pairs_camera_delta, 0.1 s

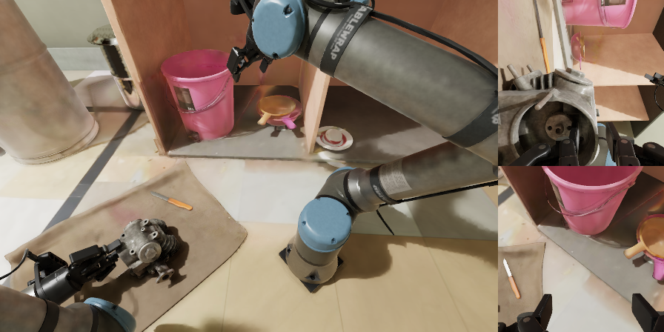R 0 -253 635, -25 33 91, 82 -43 38, 87. L -354 223 621, 75 -49 44, -3 -69 -72, 34. Camera 692, -3 -69 -72

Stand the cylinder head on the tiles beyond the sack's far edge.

L: position x=+5 y=-3 z=+3 grip=+1
